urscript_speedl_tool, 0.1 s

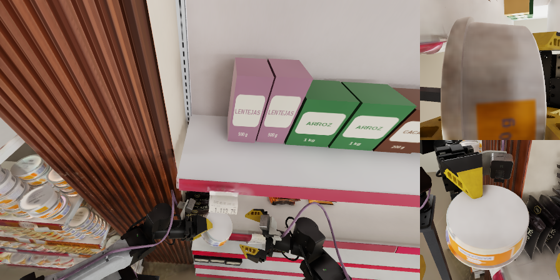R 138 628 200, -93 19 31, 31 -3 95, 93. L 8 663 219, 96 26 13, 27 -96 -5, 48. Camera 852, 2 71 71, 100 -3 0

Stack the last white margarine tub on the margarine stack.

speedl(in_tool([0.015, 0.012, -0.024, -0.11, 0.05, -0.01]), a=5) # right
rq_move(0) # right
speedl(in_tool([0.005, 0.022, -0.056, 0.10, 0.05, 0.23]), a=5) # left
rq_move(242) # left
